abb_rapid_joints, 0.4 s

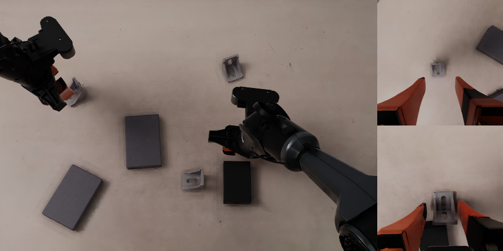R joints 30 117 -71 -8 40 41, 358 -117 27, 18 -2 -98, -13 -99 -1, 55. L joints 1 123 -96 -20 60 67, 469 251 93, 20 -28 -94, -81 -59 0, 52. Camera 60 5 899, 37 0 -93, -1 -100 0
T_ROB_R: MoveAbsJ [30.1,117.2,-70.7,-8.2,40.5,41.5], vmax, fine, tool0;
T_ROB_R: g_MoveTo 55.1;
T_ROB_L: MoveAbsJ [0.8,122.9,-95.9,-20.5,60.1,67.1], vmax, fine, tool0;
T_ROB_L: g_MoveTo 52.1;

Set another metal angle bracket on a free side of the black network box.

T_ROB_R: MoveAbsJ [30.0,117.6,-70.6,-8.3,40.0,41.2], vmax, fine, tool0;
T_ROB_R: g_MoveTo 13.1;
T_ROB_L: g_MoveTo 52.3;
